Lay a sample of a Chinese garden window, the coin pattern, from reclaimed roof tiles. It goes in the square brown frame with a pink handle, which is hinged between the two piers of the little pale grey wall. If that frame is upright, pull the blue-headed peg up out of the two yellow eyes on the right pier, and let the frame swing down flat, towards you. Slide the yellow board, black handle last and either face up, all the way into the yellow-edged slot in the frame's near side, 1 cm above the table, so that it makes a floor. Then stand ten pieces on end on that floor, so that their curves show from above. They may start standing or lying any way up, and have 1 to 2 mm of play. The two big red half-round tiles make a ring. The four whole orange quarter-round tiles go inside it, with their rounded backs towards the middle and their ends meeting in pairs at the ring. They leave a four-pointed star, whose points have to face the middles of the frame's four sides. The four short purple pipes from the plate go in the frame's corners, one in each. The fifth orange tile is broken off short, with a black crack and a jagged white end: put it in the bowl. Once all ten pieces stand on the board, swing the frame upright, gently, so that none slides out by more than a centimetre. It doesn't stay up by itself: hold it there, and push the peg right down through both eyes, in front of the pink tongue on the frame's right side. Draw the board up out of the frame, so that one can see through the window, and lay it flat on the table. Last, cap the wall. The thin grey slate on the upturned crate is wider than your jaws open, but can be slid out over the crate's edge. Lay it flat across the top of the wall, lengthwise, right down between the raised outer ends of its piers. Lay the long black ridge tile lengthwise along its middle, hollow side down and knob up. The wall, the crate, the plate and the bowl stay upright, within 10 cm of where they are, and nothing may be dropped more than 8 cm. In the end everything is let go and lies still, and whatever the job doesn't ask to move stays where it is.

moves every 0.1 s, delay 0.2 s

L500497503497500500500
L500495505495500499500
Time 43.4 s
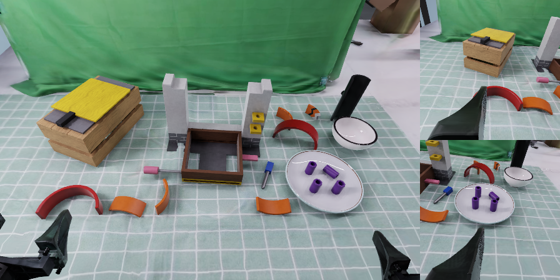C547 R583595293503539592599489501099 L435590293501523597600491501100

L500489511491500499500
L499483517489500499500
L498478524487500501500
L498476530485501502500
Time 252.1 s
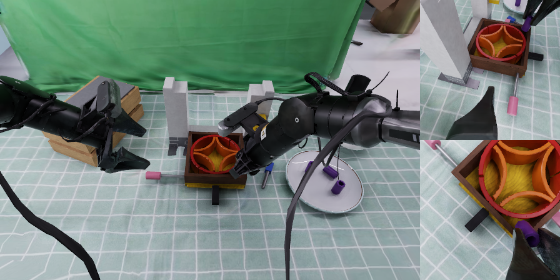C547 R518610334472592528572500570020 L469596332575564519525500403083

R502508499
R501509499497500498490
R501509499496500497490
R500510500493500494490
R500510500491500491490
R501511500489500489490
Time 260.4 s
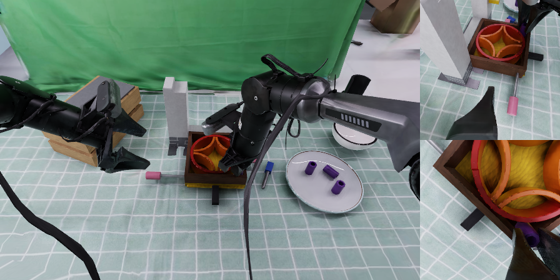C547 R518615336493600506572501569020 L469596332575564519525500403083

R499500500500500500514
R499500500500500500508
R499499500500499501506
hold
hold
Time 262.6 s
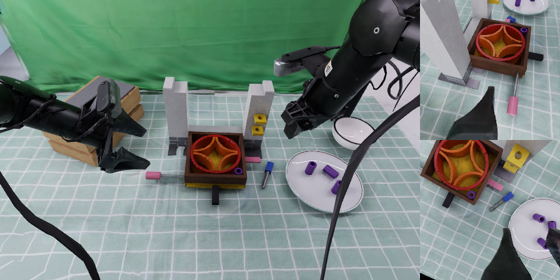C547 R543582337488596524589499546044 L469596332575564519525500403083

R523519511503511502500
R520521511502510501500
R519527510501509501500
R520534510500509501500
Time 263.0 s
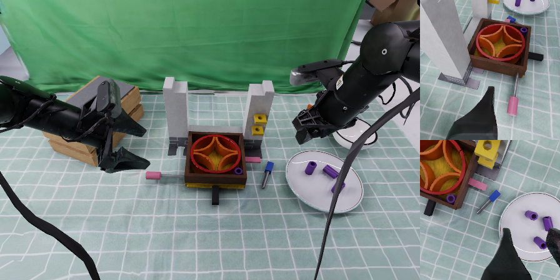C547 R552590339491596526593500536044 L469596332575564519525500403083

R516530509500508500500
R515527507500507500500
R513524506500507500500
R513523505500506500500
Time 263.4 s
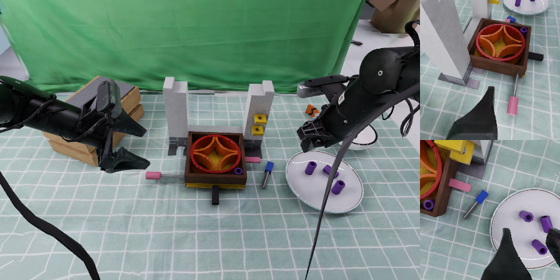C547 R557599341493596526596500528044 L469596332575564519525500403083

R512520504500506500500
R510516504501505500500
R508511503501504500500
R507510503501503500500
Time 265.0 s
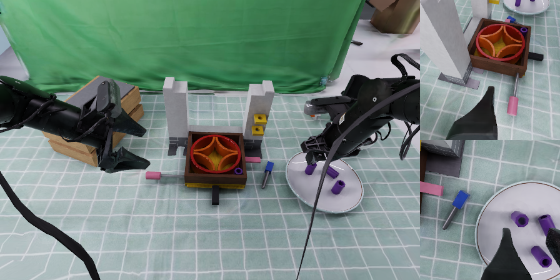C547 R564611342495597525598500518044 L469596332575564519525500403083

hold
hold
hold
hold
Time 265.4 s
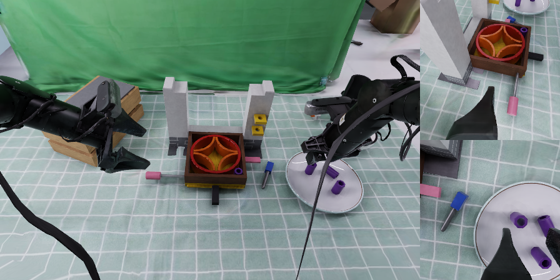C547 R565611342495597526598500517044 L469596332575564519525500403083

R500508502
R500514504
R500515504
R499514504500499500500
R499511504
R499510503
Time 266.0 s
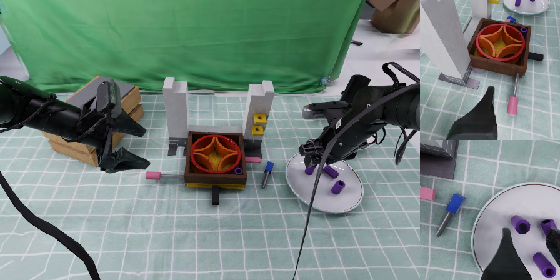C547 R565615343495597526599500517044 L469596332575564519525500403083

R499507502
R499507502
R499507502
R498508502
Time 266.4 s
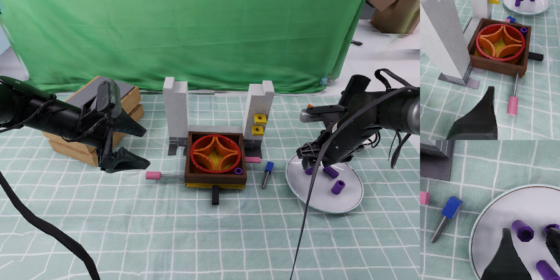C547 R565618344496597526599500517044 L469596332575564519525500403083

R498507501
R498504501
R499502500
hold
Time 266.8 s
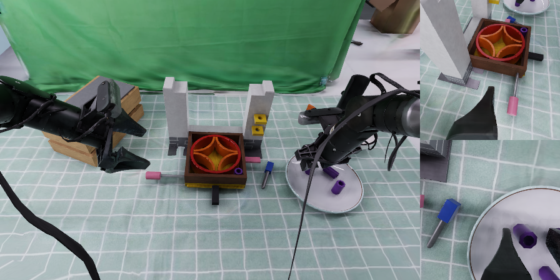C547 R565621345496597526599500517044 L469596332575564519525500403083

hold
R499500500500499501460
R499500500500499501460
R499500500500499501470
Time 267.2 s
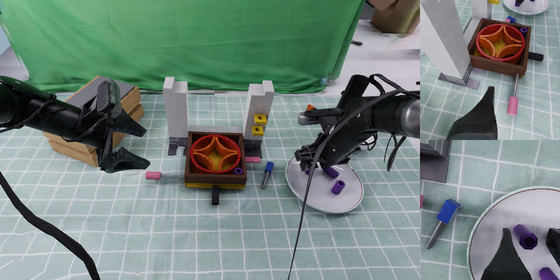C547 R565621345496597526599500517037 L469596332575564519525500403083

R498500499500500501482
R498500499500500500482
R499500499500500500482
hold
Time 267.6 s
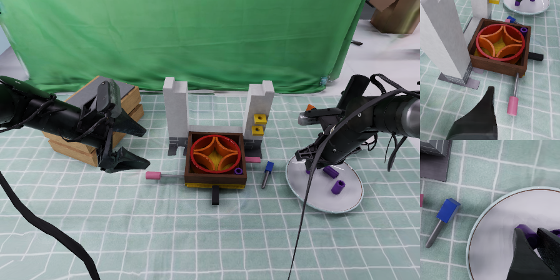C547 R565621345495596526598500518019 L469596332575564519525500403083

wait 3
R499488500
R500477500
R492460496499498501490
R483446495500496502490
R468439491500492504490
R458438487499490506490
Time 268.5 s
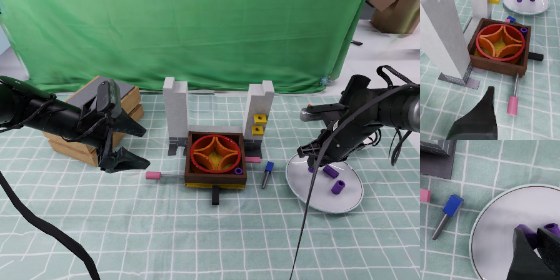C547 R564615344495597524598500519019 L469596332575564519525500403083

R445446488497487507490
R436454491497484508490
R428466493496481509490
R425477493496480509490
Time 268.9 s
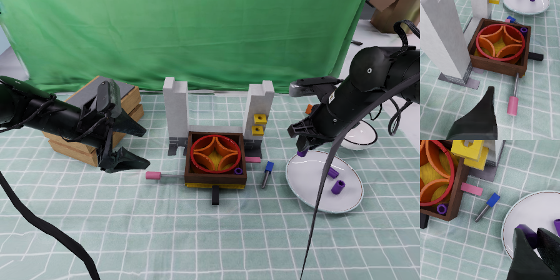C547 R549597341486597522595507530019 L469596332575564519525500403083

R423488492495480508490
R423493491495480508490
R425504493495480508490
R427513495495481507490
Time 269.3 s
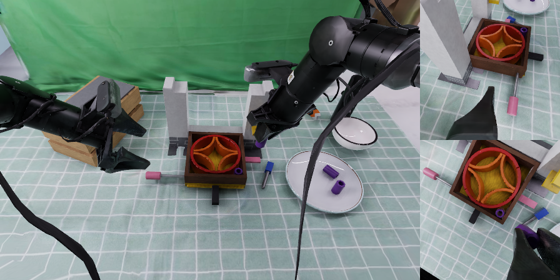C547 R524591339473595514586518548019 L469596332575564519525500403083

R439523498496484506490
R449528500497487505490
R464526501499491504490
R474521504501494503490
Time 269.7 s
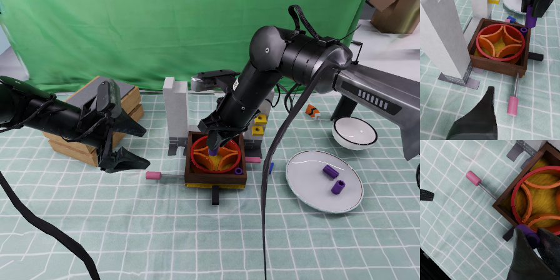C547 R501597337464593502573527562019 L469596332575564519525500403083

R485516505502496503490
R491514504502498502490
R495508503
R497503502
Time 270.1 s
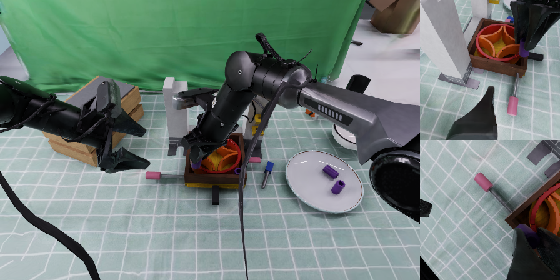C547 R493606336463593498569529566019 L469596332575564519525500403083

R498499502
R498498501
R498498501
R498497501
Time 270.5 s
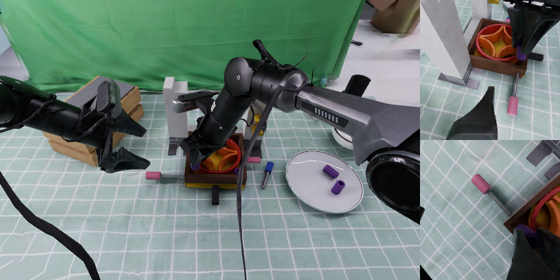C547 R493608337462593498569529566019 L469596332575564519525500403083

R498498501
R498498501
R499498501
R499498501
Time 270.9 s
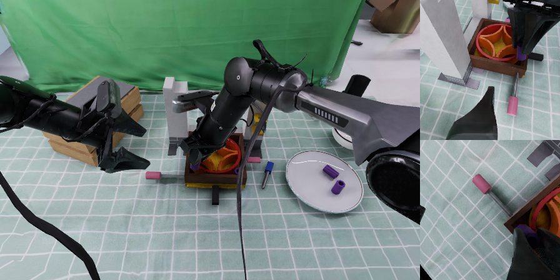C547 R493608337462593498569529567019 L469596332575564519525500403083

hold
hold
hold
hold
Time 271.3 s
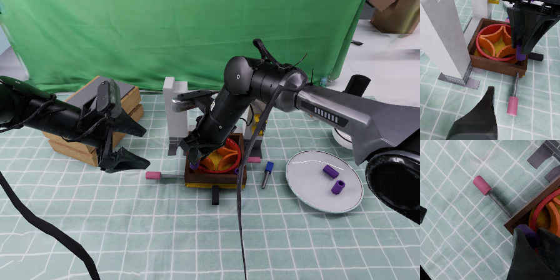C547 R492608337462592499568529567019 L469596332575564519525500403083

hold
R500503499
R499506499
R499506499
R499508498500500501490
R498510498
R499508498
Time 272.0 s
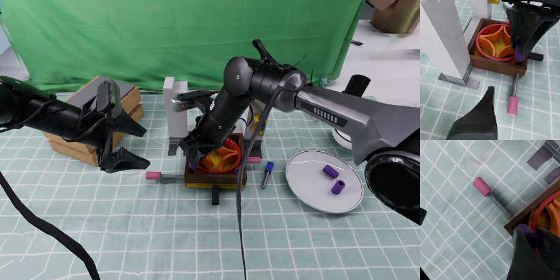C547 R492608338461592499568529567019 L469596332575564519525500403083

R499505499
R500504498
R501503498
R501504498
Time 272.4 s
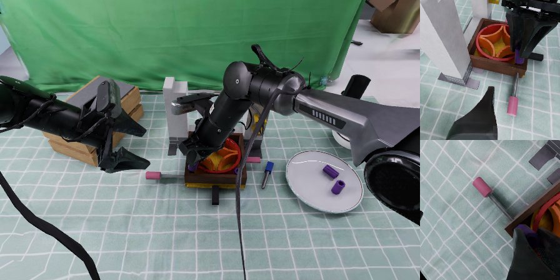C547 R491610337460592499568530567019 L469596332575564519525500403083

R501503498
R500502499
hold
hold
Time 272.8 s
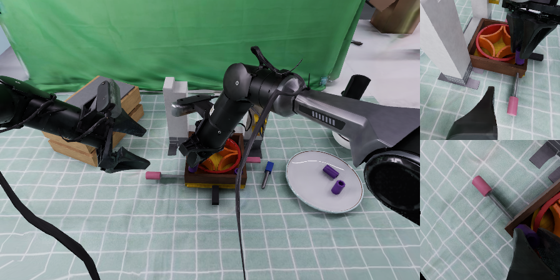C547 R492611337461592499568530567019 L469596332575564519525500403083

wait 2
R501499501
R502499503
R503500503
R503500503
R503500503
R503500503
R503500503
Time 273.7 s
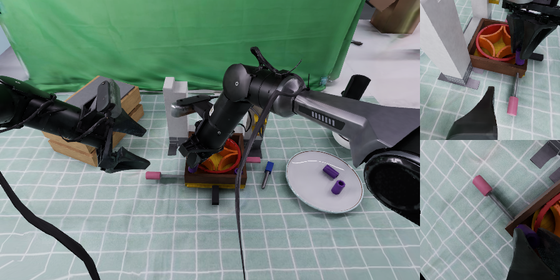C547 R491611337461592499567530568019 L469596332575564519525500403083

R503501503
R503502503
R502503502
R500503501
R499504500501500500490
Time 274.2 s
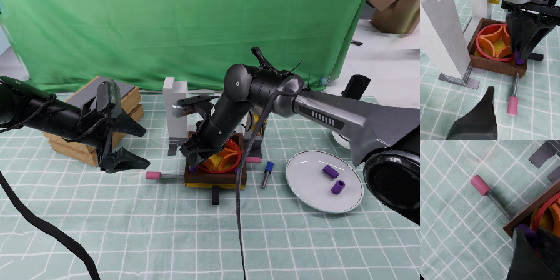C547 R492611337461592499568530567019 L469596332575564519525500403083

R499505499504501497490
R498505499506501494490
R499504499509501491490
R499502499511501490490
